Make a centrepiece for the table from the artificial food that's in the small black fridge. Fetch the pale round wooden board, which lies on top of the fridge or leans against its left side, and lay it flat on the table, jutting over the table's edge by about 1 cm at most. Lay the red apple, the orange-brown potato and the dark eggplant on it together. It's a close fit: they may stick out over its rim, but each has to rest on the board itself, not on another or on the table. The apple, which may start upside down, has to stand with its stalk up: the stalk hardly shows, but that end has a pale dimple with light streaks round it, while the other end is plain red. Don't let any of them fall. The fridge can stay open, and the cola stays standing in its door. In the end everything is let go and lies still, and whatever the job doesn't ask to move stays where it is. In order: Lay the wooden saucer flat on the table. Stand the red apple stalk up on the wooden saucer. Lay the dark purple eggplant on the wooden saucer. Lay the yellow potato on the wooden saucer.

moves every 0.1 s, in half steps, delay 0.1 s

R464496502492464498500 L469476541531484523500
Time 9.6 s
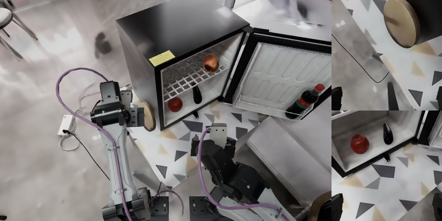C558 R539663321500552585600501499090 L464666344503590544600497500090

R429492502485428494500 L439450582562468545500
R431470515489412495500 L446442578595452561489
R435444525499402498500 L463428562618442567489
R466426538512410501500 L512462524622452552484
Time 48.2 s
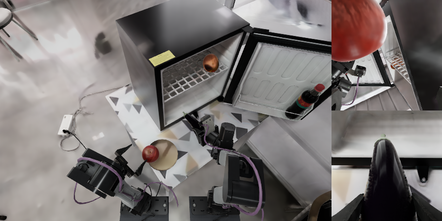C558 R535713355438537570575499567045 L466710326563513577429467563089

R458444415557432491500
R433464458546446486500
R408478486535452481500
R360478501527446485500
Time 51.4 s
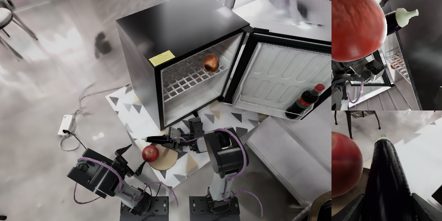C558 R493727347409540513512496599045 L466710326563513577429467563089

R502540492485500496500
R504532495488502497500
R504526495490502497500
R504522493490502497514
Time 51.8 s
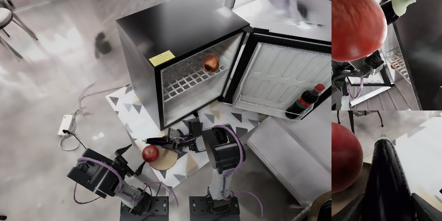C558 R493730347409541512512498599045 L466710326563513577429467563089

R505522491490502497514
R505522491490502497510
R502520492490502497500
R502516492492502498500
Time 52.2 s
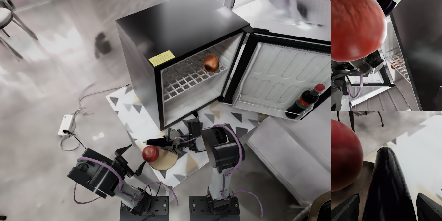C558 R493731346410541511512499599057 L466710326563513577429467563089

R504510495
R514496496501506498500
R524484495504510499500
R551466481496520501500
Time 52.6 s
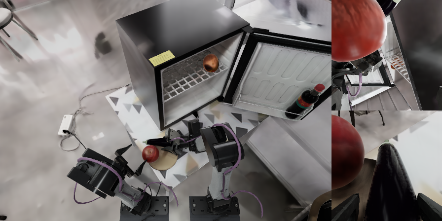C558 R494733344410542511512502599057 L466710326563513577429467563089

R571446477491532504500
R584432489477548506500
R584432497464556508500
R586416535473566507506
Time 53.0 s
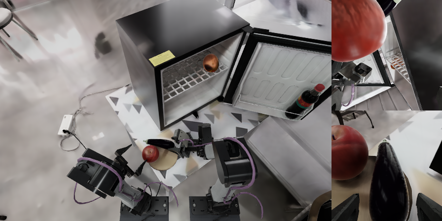C558 R506722343412539527532507594057 L466710326563513577429467563089

R590402563482572503506
R597390582496576501508
R603382596502580499505
R610374603507584498507
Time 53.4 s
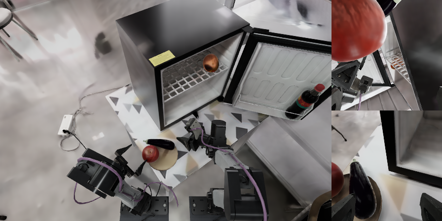C558 R520705353426538556563509577067 L466710326563513577429467563089

R615372600509588496505
R622368598513590498508
R627366593515592498506
R634362591519598499508
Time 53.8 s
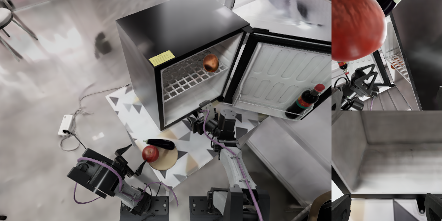C558 R535685367454534582588503548076 L466710326563513577429467563089

R639356588523600498505
R612358587525586501508
R583366588525572501506
R541404595518546501506
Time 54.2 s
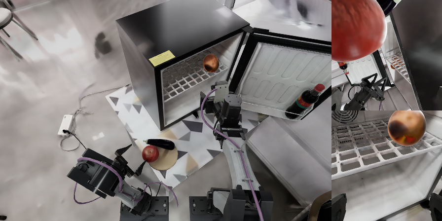C558 R550665380489524596599500511086 L466710326563513577429467563089

R517434601510528501500
R513464585506518500500
R513476564504512499500
R514474531506510500500
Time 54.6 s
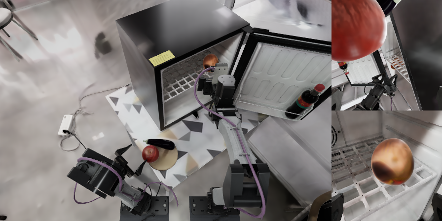C558 R550662394497524597600500503088 L466710326563513577429467563089

R513466514509508498500
R512462503511508499500
R510464501511508499500
R510464501511508499500
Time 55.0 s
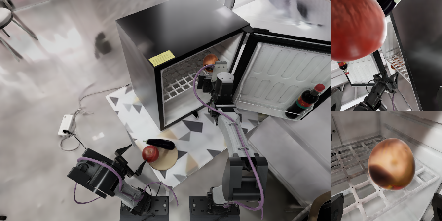C558 R551662397498525597600500502088 L466710326563513577429467563089

R510464501511506499500
R508464502511506499500
R506468502509504498500
R502476501506502500500
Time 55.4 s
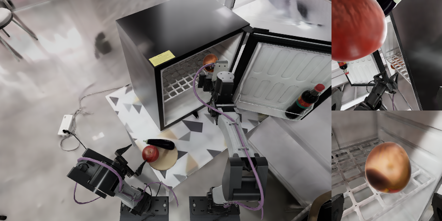C558 R552660397501523597600499499088 L466710326563513577429467563089

R501484498
R499492498
R499494498
R499494498
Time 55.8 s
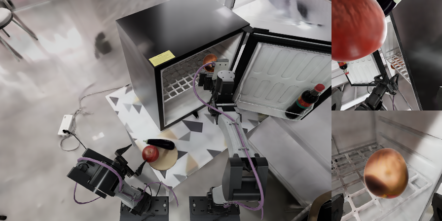C558 R552659397501522598600499499088 L466710326563513577429467563089

R499494498
R499494498
R499496498
hold
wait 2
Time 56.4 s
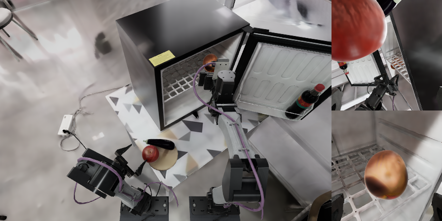C558 R552658397501521598600499499088 L466710326563513577429467563089

hold
R499506516
R499512533
R498522564496500501500
R497546591490500499500
R499564591485500500500
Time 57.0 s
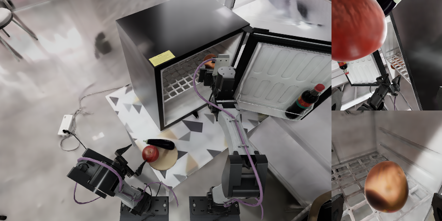C558 R552655404501519598600499499088 L466710326563513577429467563089

R498570579485500500500
R498564558487500501500
R498556549490500499500
R499546533492500500500
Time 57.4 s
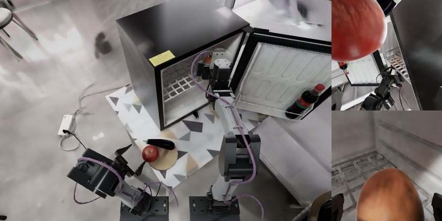C558 R552661414501523597600499499088 L466710326563513577429467563089

R498540520492500500500
R499534512492500500495
R499530510494500500495
R500532508492500500490
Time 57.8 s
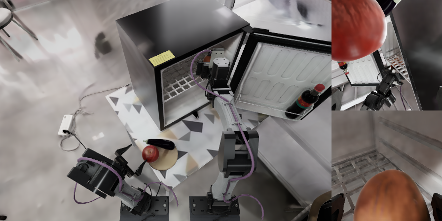C558 R551662416501523597600499499086 L466710326563513577429467563089

R500536508492500500490
R500534508492500500490
R500526506494500500490
R499516502496500499490
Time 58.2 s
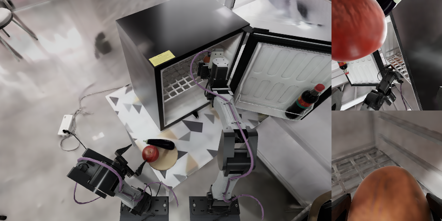C558 R551665417501525597600499499071 L466710326563513577429467563089

R501508498498500499490
R501508498498500499490
R501508498498500499490
R501508498498500499495
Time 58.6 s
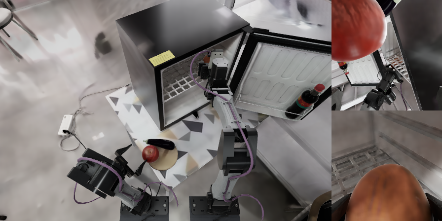C558 R551665417501525597600499499068 L466710326563513577429467563089

R501508498498500499495
R500508500498500499495
R501508498498500499505
R501506498
R501506498
R501506498
R500506500
R500506500
R500506500
R500506500
R500506500
R500506500
R501506498
R500506500
R498488499502498501500
R496470501506496500500
R499464468506494500500
R503460438506490500500
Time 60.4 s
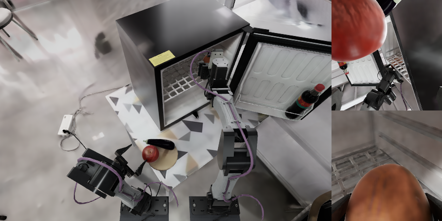C558 R551665417501525597600499499068 L466710326563513577429467563089

R493448386511476497500
R483434351517462492500
R468418328530446484500
R451406323544434477500
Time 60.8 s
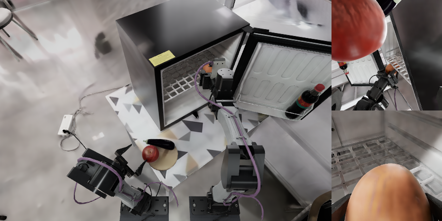C558 R550665396488525596599498513068 L466710326563513577429467563089

R429428329551426473500
R414450338556422470500
R403484351553420467500
R403506360551422467500
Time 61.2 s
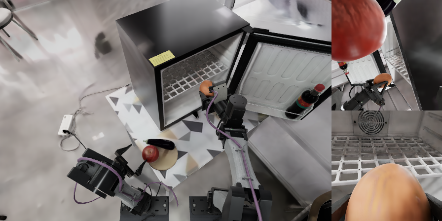C558 R541667371458515589589486544068 L466710326563513577429467563089

R407518369553424467500
R411524370557426469500
R415530376559428469500
R418532381561430470500
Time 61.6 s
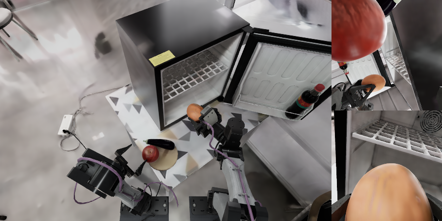C558 R527681353430512571566471570068 L466710326563513577429467563089

R421536385563432470500
R422542388564434473500
R423558390543438481500
R429574398522446490500
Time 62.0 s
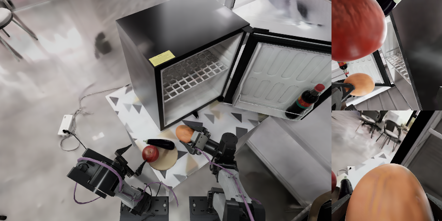C558 R515694336412511547537453580068 L466710326563513577429467563089

R435580423491452495500
R438582442469458499500
R453554474471468500500
R466530494483478501500
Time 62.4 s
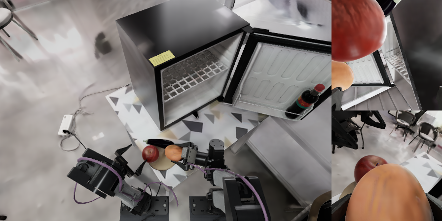C558 R504714323405520522516474595068 L466710326563513577429467563089

R482492513503488503500
R489476518513492506500
R495468517515494506500
R496470515515494506500
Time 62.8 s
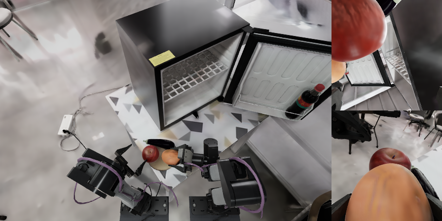C558 R502716323404522518513478597068 L466710326563513577429467563089

R496472513513494506500
R497474512511494505500
R497478510511496505500
R499484504508498502500
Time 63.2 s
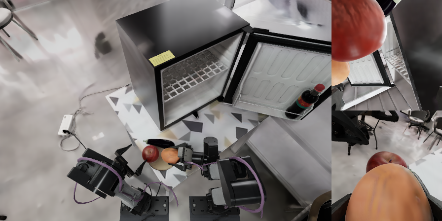C558 R501714325403519517512475596068 L466710326563513577429467563089

R500490500
R500494500
hold
hold
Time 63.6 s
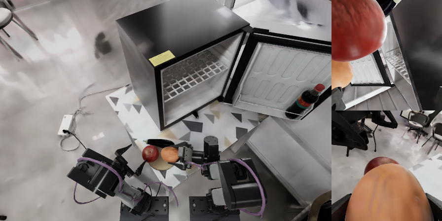C558 R501712325403518517511472595068 L466710326563513577429467563089

hold
hold
hold
hold
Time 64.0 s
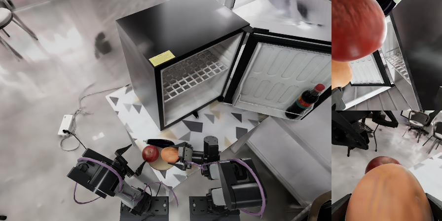C558 R501713325403518517511473596068 L466710326563513577429467563089

hold
R499514502492500500500
R499530502484500497500
R497556503470500496500
R497572503462498495500
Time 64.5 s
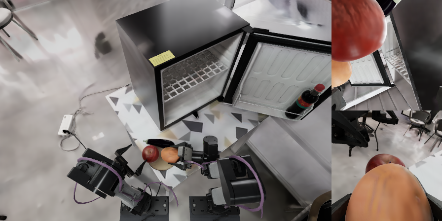C558 R501715325403520516511478597068 L466710326563513577429467563089

R493570502464498496500
R491558502472496496500
R492540498482496497500
R494528498486498498500
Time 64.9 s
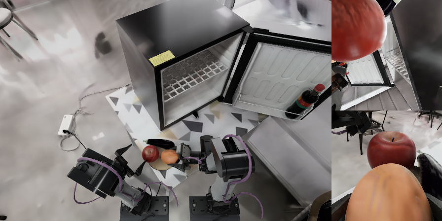C558 R500726326404524510510497599068 L466710326563513577429467563089

R497520495490498499500
R498516491492498500500
R498512491494498498514
R499510489494498498514
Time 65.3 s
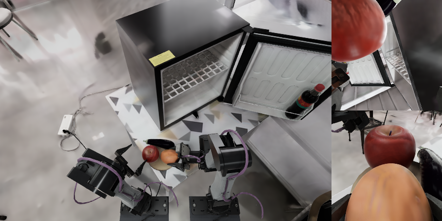C558 R500728327404525509509499600072 L466710326562513577429467563089

R499510489494498498510
R499508487
R499508489
R499506489
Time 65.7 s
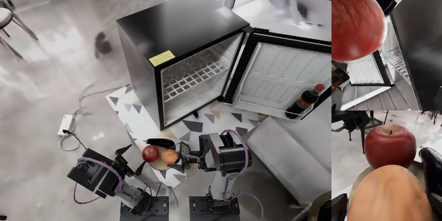C558 R500728327404525509509499600081 L466710326562513577429467563089

R500494492504500501500
R502482494510502501500
R506452495526504503500
R508422500540506505500
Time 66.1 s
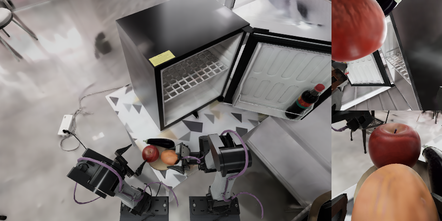C558 R500727325404525509508497600081 L466710326562513577429467563089

R517398507557510506500
R523390513563512506500
R539398517561522505500
R549410518557528504500
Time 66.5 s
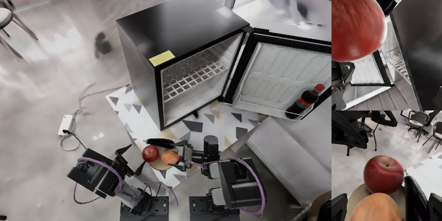C558 R503708326404516521514463592081 L466710326562513577429467563089

R544440513539524503500
R534458512527518501500
R519478507512510501500
R510492503506506502500
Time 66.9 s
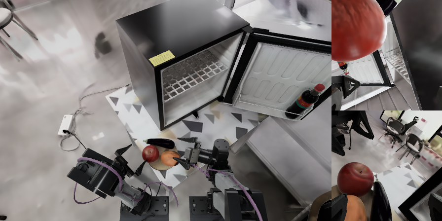C558 R509699328406510534524447581081 L466710326562513577429467563089

R504498499
R504498499
R504496501
R504496501
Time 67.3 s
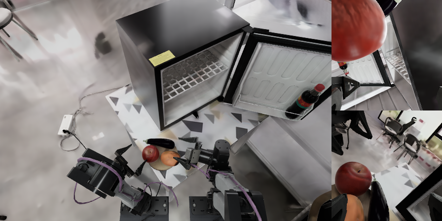C558 R509699328406510534524447581081 L466710326562513577429467563089

R504496501
R503496503
R501496502
hold
